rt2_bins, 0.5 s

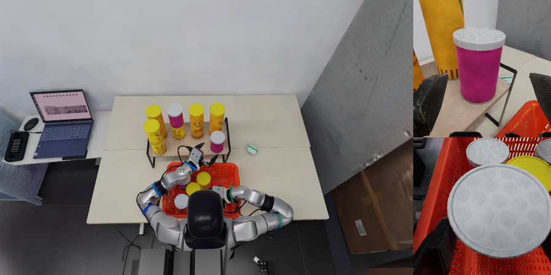R 157 -13 125, 1 82 -57, 100 -1 1, 66. L 358 -24 225, 70 -71 -8, -71 -71 1, 81. Camera -129 11 1174, 50 -2 -86, -3 -100 1

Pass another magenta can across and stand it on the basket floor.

0 127 129 126 127 128 128 88 129 127 128 128 128 128 0
